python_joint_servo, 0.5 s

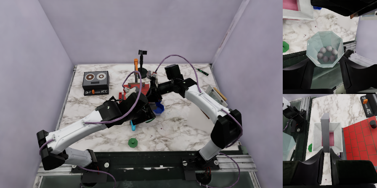R joints 28 94 82 -32 -59 -28, 285 3 250, -8 93 -35, 98 1 -21, 12. L joints -62 76 81 -52 -10 -71, 168 -5 271, 48 -50 -72, 6 -80 60, 54. Camera -158 45 954, 56 -2 -83, -2 -100 2
right.servo_j([0.483, 1.634, 1.426, -0.561, -1.036, -0.483])
right.gripper.move(0.012)
left.servo_j([-1.083, 1.324, 1.413, -0.911, -0.181, -1.245])
left.gripper.move(0.054)

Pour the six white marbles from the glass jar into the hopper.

right.gripper.move(0.000)
left.servo_j([-0.833, 1.303, 1.349, -0.874, 0.241, -1.227])
left.gripper.move(0.014)
